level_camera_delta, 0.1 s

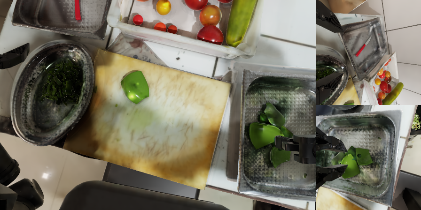R 338 681 40, 6 98 19, -100 6 0, 35. L -367 636 317, 50 58 65, 80 -1 -60, 103. Camera 770, 0 98 19, 100 0 0

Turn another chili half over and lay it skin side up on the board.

R488502492500506484501
